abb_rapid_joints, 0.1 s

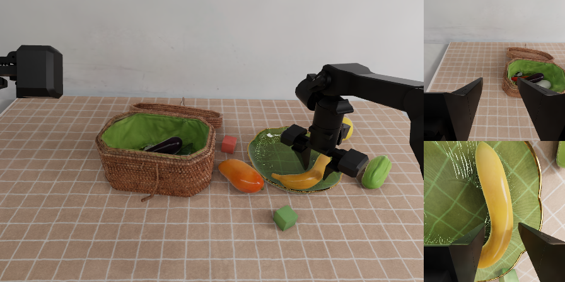R joints 9 134 115 -75 5 58, 435 -242 42, -5 -10 -99, -75 -66 10, 47. L joints 1 72 81 -48 0 1, 358 307 312, 78 2 -63, 1 -100 -1, 50. Camera -4 34 511, 76 -3 -65, -2 -100 3
T_ROB_R: MoveAbsJ [9.4,134.1,115.3,-75.1,5.4,58.2], vmax, fine, tool0;
T_ROB_R: g_MoveTo 47.1;
T_ROB_L: MoveAbsJ [0.7,72.1,81.2,-47.9,-0.3,0.7], vmax, fine, tool0;
T_ROB_L: g_MoveTo 50.3;

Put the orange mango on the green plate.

T_ROB_R: MoveAbsJ [9.3,134.1,115.3,-75.1,5.4,58.2], vmax, fine, tool0;
T_ROB_R: g_MoveTo 47.4;
T_ROB_L: g_MoveTo 50.5;
